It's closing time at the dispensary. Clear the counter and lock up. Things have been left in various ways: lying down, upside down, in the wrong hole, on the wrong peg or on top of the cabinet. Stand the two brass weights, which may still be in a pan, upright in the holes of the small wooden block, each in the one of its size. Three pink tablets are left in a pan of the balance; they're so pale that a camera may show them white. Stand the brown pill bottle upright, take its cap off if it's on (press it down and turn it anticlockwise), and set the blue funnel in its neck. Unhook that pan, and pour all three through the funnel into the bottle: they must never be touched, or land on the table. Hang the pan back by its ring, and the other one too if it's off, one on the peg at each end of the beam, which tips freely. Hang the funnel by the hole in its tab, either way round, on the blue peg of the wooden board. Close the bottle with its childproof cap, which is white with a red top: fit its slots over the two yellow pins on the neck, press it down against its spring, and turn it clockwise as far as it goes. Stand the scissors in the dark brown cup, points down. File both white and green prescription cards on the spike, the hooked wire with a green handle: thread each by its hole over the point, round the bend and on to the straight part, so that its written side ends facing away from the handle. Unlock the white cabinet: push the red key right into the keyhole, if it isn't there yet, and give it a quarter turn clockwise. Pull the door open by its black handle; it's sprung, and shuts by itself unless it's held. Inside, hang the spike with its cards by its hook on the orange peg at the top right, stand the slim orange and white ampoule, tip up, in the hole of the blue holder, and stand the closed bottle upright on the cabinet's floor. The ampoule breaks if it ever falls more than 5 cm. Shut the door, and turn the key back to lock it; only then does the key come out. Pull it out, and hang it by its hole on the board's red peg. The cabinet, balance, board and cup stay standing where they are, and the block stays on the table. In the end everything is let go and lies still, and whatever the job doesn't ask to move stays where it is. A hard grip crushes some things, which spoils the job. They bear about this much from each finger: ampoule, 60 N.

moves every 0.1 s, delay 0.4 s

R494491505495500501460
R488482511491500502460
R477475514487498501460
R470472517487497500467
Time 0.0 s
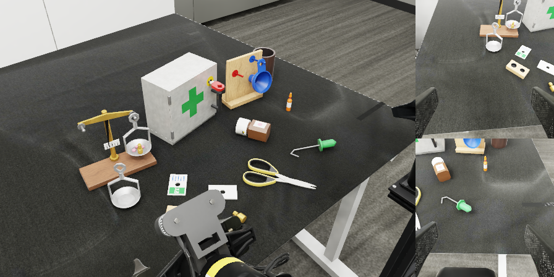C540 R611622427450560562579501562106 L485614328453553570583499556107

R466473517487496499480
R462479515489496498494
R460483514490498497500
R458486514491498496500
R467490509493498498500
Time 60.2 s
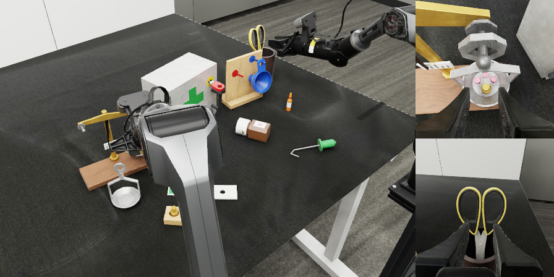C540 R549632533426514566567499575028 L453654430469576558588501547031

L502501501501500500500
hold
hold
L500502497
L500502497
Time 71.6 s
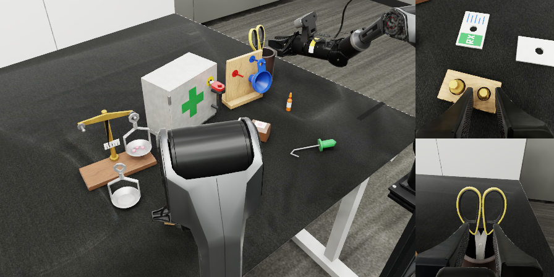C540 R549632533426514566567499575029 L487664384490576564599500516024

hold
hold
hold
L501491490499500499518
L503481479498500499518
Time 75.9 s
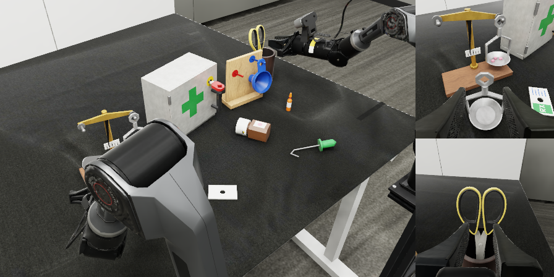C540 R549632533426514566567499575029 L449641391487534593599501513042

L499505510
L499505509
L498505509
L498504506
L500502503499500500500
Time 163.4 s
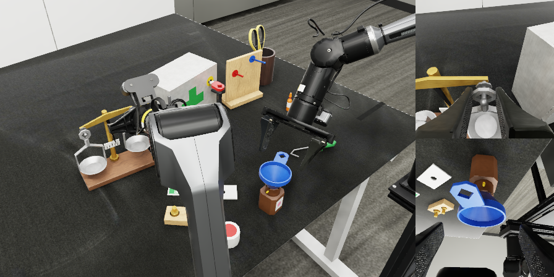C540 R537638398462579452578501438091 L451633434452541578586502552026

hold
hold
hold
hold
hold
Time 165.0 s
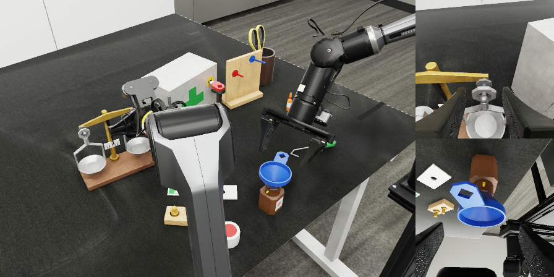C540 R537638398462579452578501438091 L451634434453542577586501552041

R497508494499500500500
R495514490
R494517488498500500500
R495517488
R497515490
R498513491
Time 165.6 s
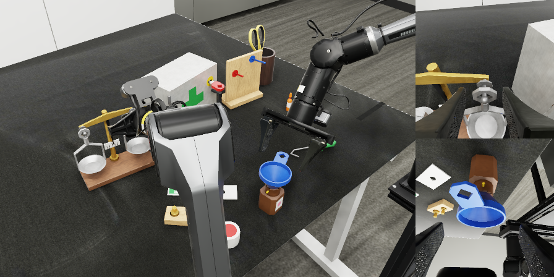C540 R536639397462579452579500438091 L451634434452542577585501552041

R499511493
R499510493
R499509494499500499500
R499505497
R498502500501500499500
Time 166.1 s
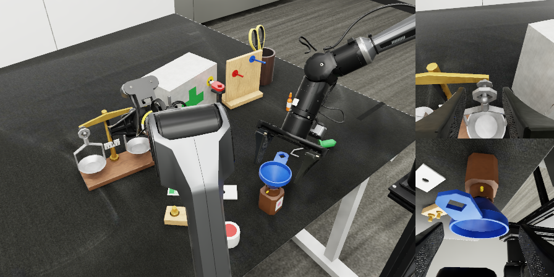C540 R534645393462579451579500438091 L451634434452542577585501552041

hold
hold
hold
hold
hold
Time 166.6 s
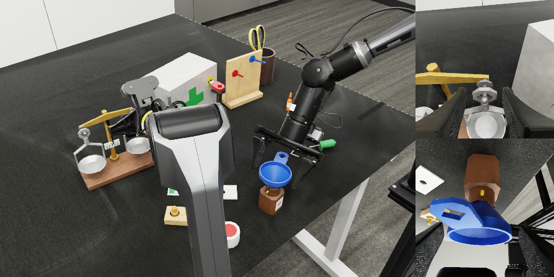C540 R532647393462579452578500438091 L451634434452542577585501552041

R500500500500500500471
R500500500500500500471
R500500500500500500484
R500499500500500500493
R500499500500500500493
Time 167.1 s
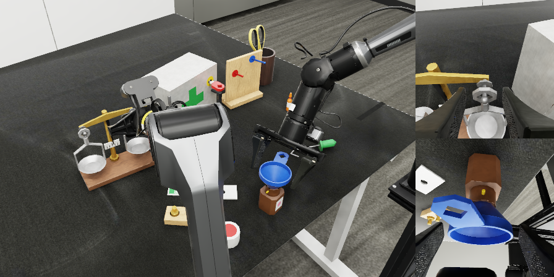C540 R532647393462579452578500438079 L451634434452542577585501552041

R500500501500500500493
hold
hold
hold
hold
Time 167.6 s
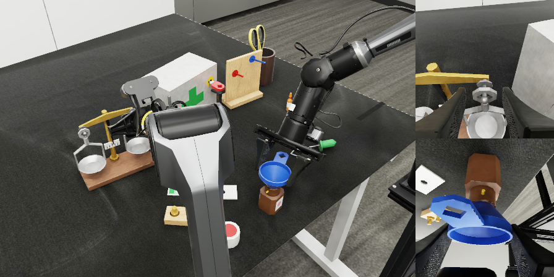C540 R532647393462579452578500438070 L451634434452542577585501552041

R502492499499499500490 L507490490501499500527
R504484497499498500490 L514481479501499499527
R505481497499498500504 L521478470501500499514
R504481498 L526480466
R504486498500499500490 L520488475499501499500
R504487498 L524495476498504498500
R504487498500500500504 L529499475497507496500
R503485498 L537502472497510494500
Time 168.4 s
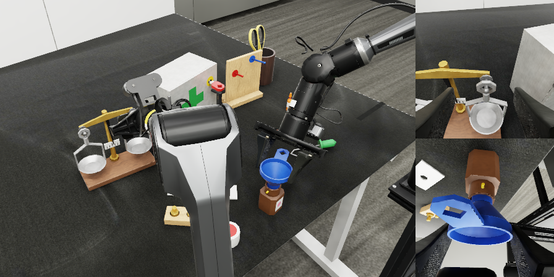C540 R533643392463579452579500439070 L456628426452541578585500552067

R503487498499499500490 L532503480497509494500
R503484499500499501490 L533505480497509494500
R503480500501499501504 L535507477496510494500
R503477501502499501500 L540509473495511493500
R503482501501499501490 L531507480496509494500
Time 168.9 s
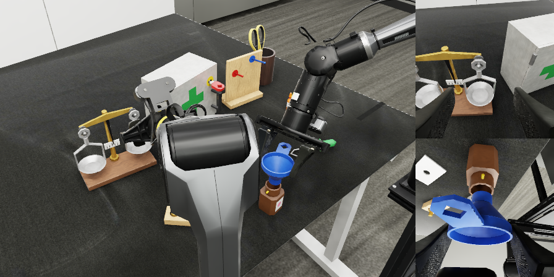C540 R533640393463579452579500439070 L464626417458544580588498547067

R501484510505498503490 L531509479495509494500
R499485519508498505504 L533512477494510493500
R497483528511498507500 L539515472493511492500
R498487523509499506490 L530512479494509494500
R497492524510498506490 L530513478494509494500
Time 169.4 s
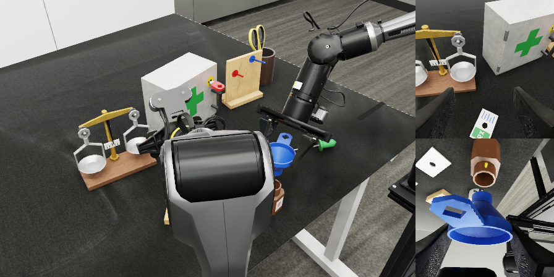C540 R533633394462580453580502440070 L477627409472550582593492537067

R496496526511498506504 L531514475493510494500
R494497532513497508500 L536517470491511493500
R496497526510498506490 L529514476492509494500
R496499527511498506490 L528515474491509494500
R496501528512497506490 L529516471490510494500
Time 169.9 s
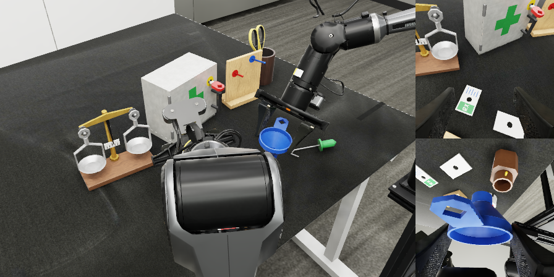C540 R532630403458583462581515443070 L489631400486557581596486526067

R496503533514496507490 L533520467488511494500
R497502525511497505504 L526516474490508495500
R499503527512496504500 L524517472488508496500
R500506531513496504490 L524518469486508496500
R501507533514495504490 L524520466485509497500
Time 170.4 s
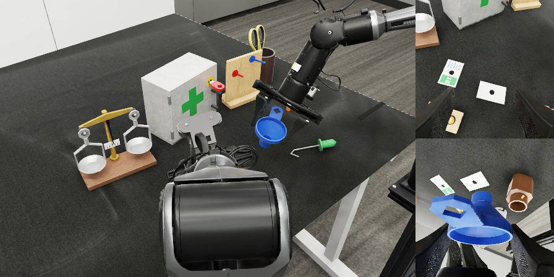C540 R530631412454584472581527449070 L499636391499565576597482517067

R501509539517494504490 L521523461482508498500
R503511542519493503504 L519524459480508500500
R503510533516494502500 L513520467483506500500
R504510534516493502490 L507519469482504503500
R506511538518492501490 L503518471481503505500
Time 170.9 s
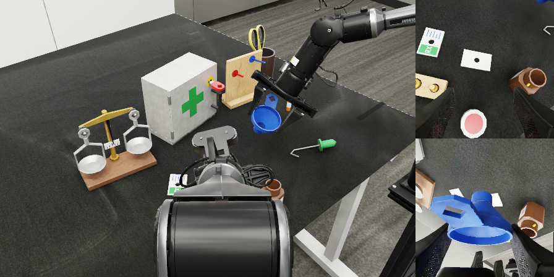C540 R529632424450585483582540459070 L508642381510576564597479510067

R505510531515494501490 L501514477484502505500
R507510534516493500504 L496514486485501508500
R508510537518492499500 L493515492484499510500
R507508530514493499490 L493512495487499509500
R508509532516493499490 L493518500489499508500
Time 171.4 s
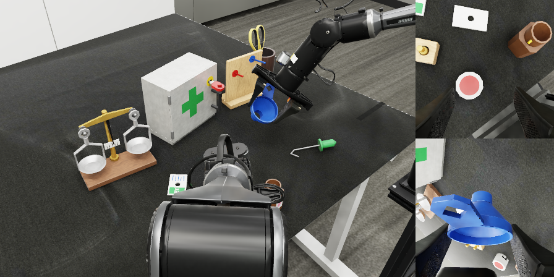C540 R530636439448585499583551478070 L511649369511590543598485508067

R510510535518491498490 L493525504491499507500
R508508528514493498504 L496521503493499505500
R510508531516492498500 L498512501496500503500
R512508535518491497490 L500503500
R514509541521489496490 L501502499
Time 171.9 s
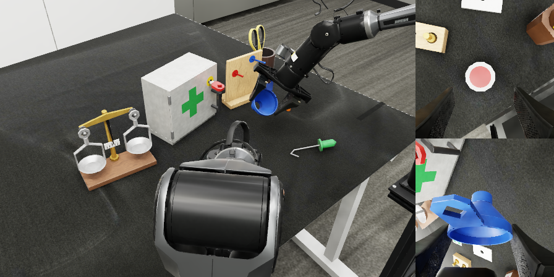C540 R533639452448585511585552497070 L509655369500596528599497511067

R515510544522489494490 L501502499
R515510543522488493504 L501502498
R516509543521488493500 L501501499
R511506529515491495490
R509506526513493495490
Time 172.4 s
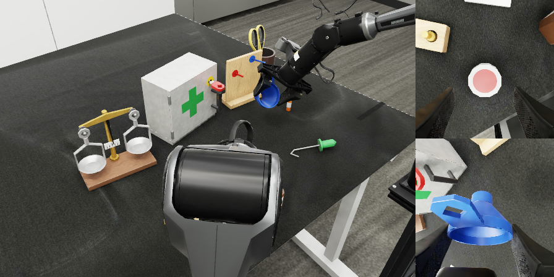C540 R537642466449583524586547519070 L508657369498597526599499512067

R508506525512494495490
R508506525511493495490
R507503522510495497504
R503500519508496498500
R499499517506498500490
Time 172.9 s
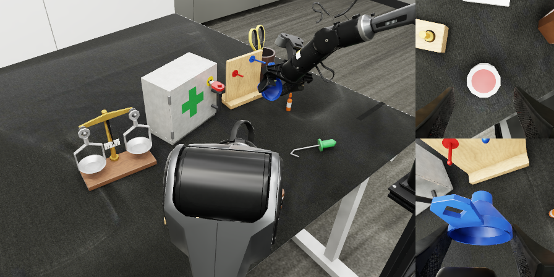C540 R541645477452581534586536536070 L508657369498597526599499511067

R498499516505498500490
R498499514504499500490
R498498513504499500490
R498498513504499500504
R498498513504499500500
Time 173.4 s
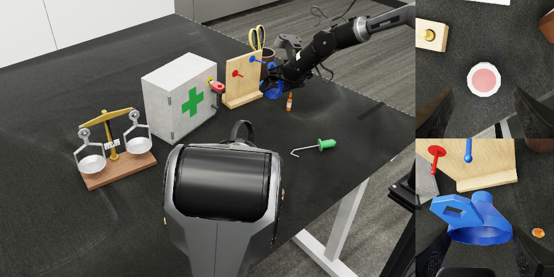C540 R543648484454580538585527545070 L508657369498597525599499511067

R498497512504499501490
R499496509503500501490
R499496506503500501504
R499496505
R499496504502500502490
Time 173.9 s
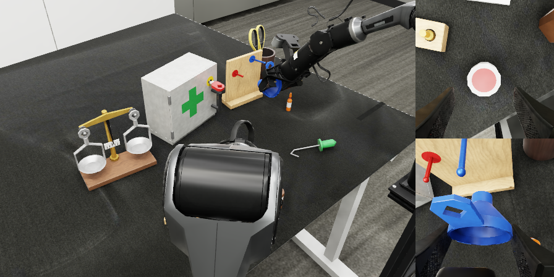C540 R543649488455580539585525547070 L508657369498597525599499511067

R499496504
R500497503
R500498502501501501504
R500499501500500500490
R500499500500501500493
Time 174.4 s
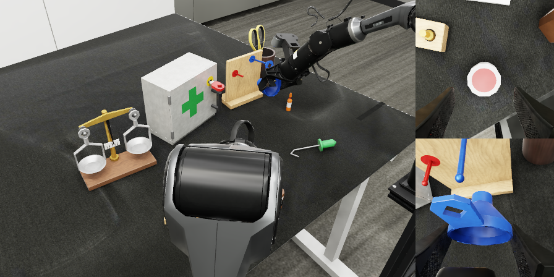C540 R542649489454580540584524548070 L508657369498597525599499511067

R500499499500500500493
R500500499500500500493
R500500499
hold
R497501504
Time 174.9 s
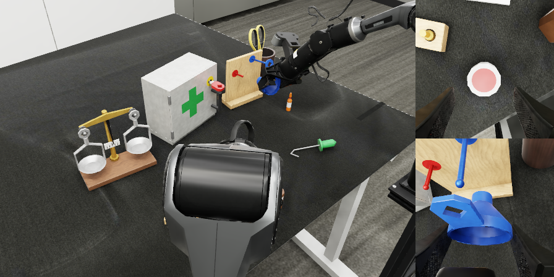C540 R542648490454579541585525547070 L508657369498597525599499511067

R494502509501500500490
R493503511500501501490
R493505511
R495505510499501501504
R495504509
R495503508499501501490
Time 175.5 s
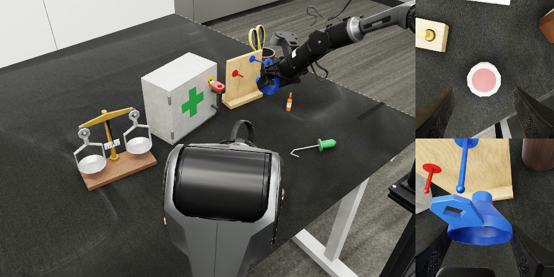C540 R541648491454578541584525548070 L508657369498597525599499511067

R495503508
R496503506
R497505505498501500504
R497506505498501500490
R499505504499500499493
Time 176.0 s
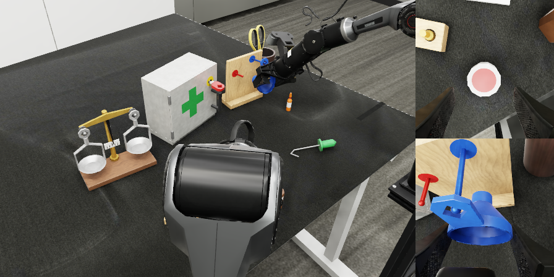C540 R539650495453578542584526547070 L508657369498597525599499511067

R501503503501499498493
R501502502501499499493
R501501502
R501502501
R501502501
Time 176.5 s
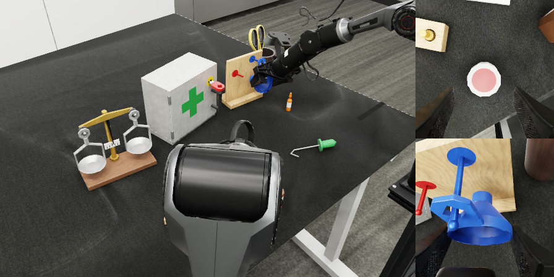C540 R537650496453578542585526547070 L508657369498597525599499511067

R501502501
hold
hold
hold
hold
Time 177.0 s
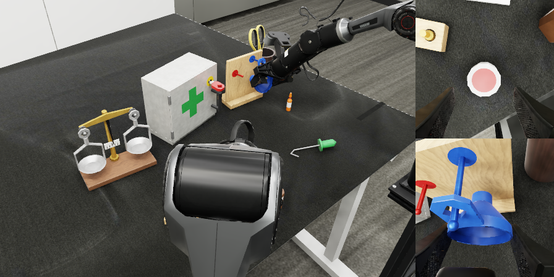C540 R537651497453578542584525548070 L508657369498597525599499511067

hold
hold
R500500500500500499515
R500500500500500499515
R500500500499501500510
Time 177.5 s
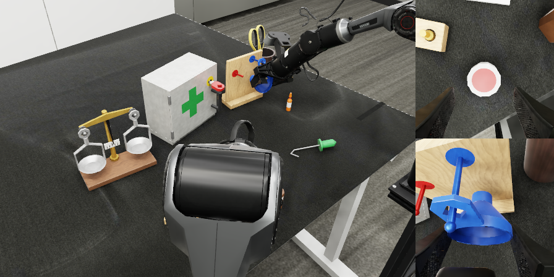C540 R538651497453578542584525548070 L508657369498597525599499511067

hold
hold
hold
hold
hold
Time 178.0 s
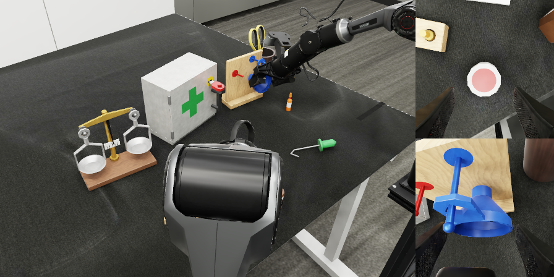C540 R538651497453578542585525547083 L508657369498597525599499511067

hold
hold
hold
hold
hold
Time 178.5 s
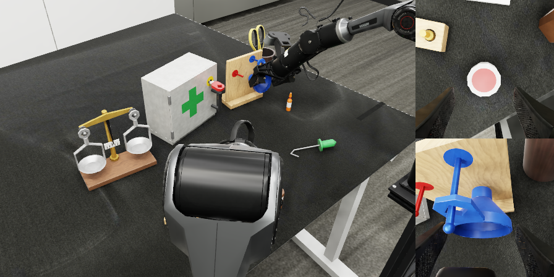C540 R538651497454578542585525547083 L508657369498597525599499511067

L497510501500500501500
L494518503
L493520503501499501500
L495519502
L497517502
L498515502500498500500
L498513501
L498511500
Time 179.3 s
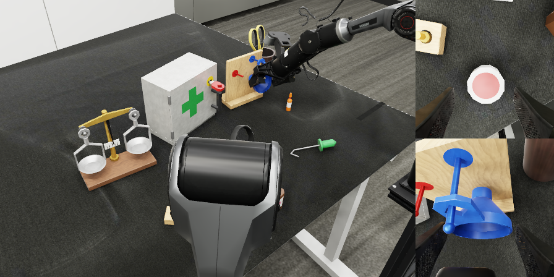C540 R538651497454578542585525547083 L507663370496597525600501510067

L498508500
L501505501
L503501502501499498500
L504500503
L503499503
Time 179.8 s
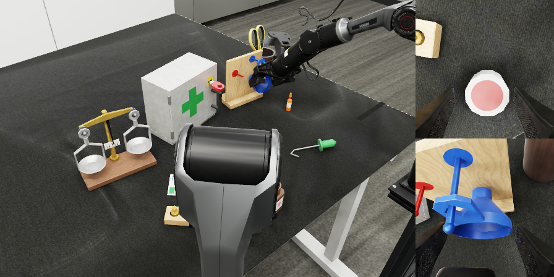C540 R538651497454578542585525547083 L507667371496597524599502510067

L502499503
L502499502
L502499502
L502499502
L501499502
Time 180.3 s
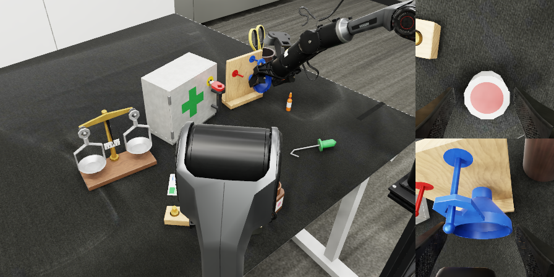C540 R538651497454578542585525547083 L507668371496597524599502510067

hold
hold
hold
L500500500500500500469
L500500500500500500469
L500500500500500500482
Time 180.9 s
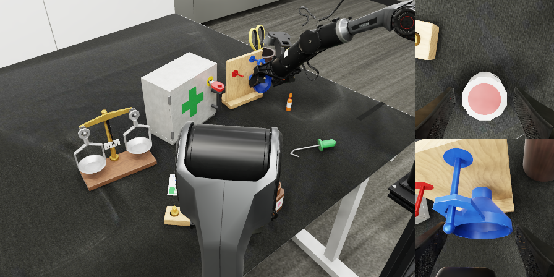C540 R538651497454578542585525547083 L508668372497597525599501511067

L500500500500500500491
L500500500500500500491
L500500500500500500491
hold
hold
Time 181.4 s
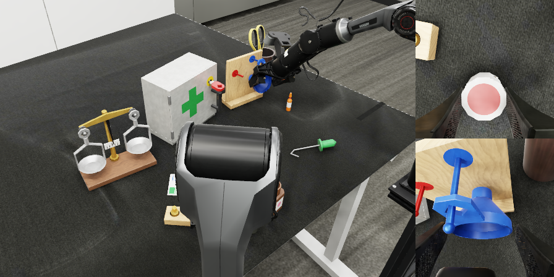C540 R538651497454578542585525547083 L508668372497597525599500511046

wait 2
R508490492 L500484500
R516480485500499499500 L500468500
R517470478501498500500 L506453503502495499490
R515464476502498501500 L512448503503491498490
R506463473507496506500 L523453507506486498490
R498463469511494511500 L530459511508482497490
R490476471515493512500 L534470513509481496490
R486486476517493512500 L534476514509482495490
R489494485513496509500 L524485509507486496490
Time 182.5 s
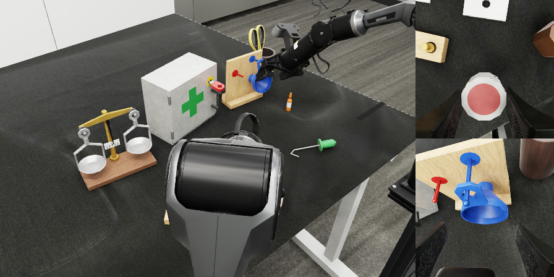C540 R542641492452577543584525548083 L511653374497596529599498516046

R486500485515496508500 L522493511505489497490
R481503483517495509500 L521499514504491497490
R476503481521495508500 L515500511502494499490
R475505481522496507500 L507500507502497500490
R472504481523497506500 L502499503
